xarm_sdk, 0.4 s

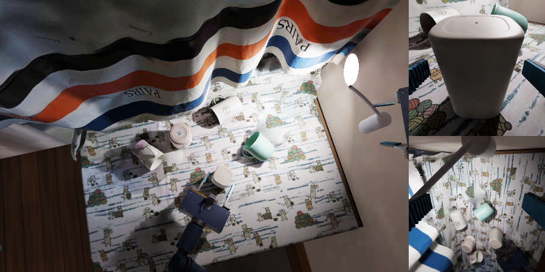R 380 -393 416, 29 0 -96, -96 1 -29, 91. L 353 6 70, 72 -63 -29, -67 -75 -1, 92. Camera 298 76 1028, 24 -5 -97, -22 -98 0
right.set_servo_cartesian([380.2, -392.9, 416.3, -163.3, 0.3, -90.5])
right.set_gripper_position(844)
left.set_servo_cartesian([353.1, 6.3, 69.9, -177.7, -72.8, -44.0])
left.set_gripper_position(850)

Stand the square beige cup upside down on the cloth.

right.set_servo_cartesian([378.2, -393.4, 414.7, -163.3, 0.3, -90.5])
left.set_servo_cartesian([340.0, 17.4, 84.9, -177.8, -72.5, -44.0])
